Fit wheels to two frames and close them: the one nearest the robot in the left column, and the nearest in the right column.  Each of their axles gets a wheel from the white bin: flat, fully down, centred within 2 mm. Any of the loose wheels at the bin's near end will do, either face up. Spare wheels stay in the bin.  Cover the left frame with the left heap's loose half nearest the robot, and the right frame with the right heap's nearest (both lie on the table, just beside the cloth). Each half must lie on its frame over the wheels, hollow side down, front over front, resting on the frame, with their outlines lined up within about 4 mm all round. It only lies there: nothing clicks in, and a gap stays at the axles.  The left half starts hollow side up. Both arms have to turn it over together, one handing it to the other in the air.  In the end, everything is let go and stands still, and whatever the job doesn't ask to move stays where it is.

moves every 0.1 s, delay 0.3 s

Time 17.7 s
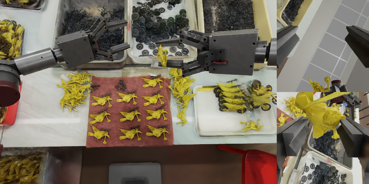C571 R511602311418550529483432571039e635574251 L489617341587517546495410543063e372623254

L472487521512493509500e491495499
L479489514509495507500e493496500
L488493508505497503500e495498499
L495497503502499501500e498499500
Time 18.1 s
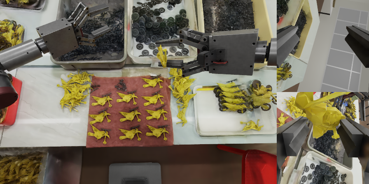C571 R511602311418550529483432571039e635574251 L474614353576520562507403523063e367621254

hold
hold
hold
hold
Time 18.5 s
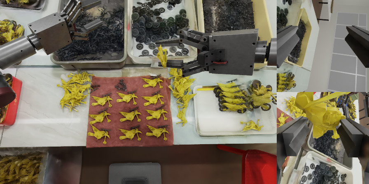C571 R511602311418550529483432571039e634574251 L470611355573519566511402517063e365620254

R499500502e499501501
R498500506500501500490e497502502
R496500511500503501490e495504504
R494500517500505501490e492506506
R494500523500506501490e489508508
R492500528501508502490e486511510
R491500532500510503490e485513511
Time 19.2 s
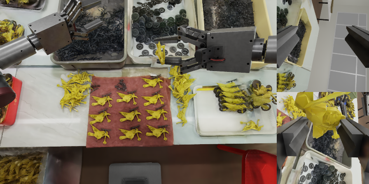C571 R510602314419550531485431571039e633575252 L470611355573519566511402517063e365620254

R491500536499511504490e481515512
R492500539498512505490e480517512
R494502542498513506490e478519511
R497504544497514507490e478522510
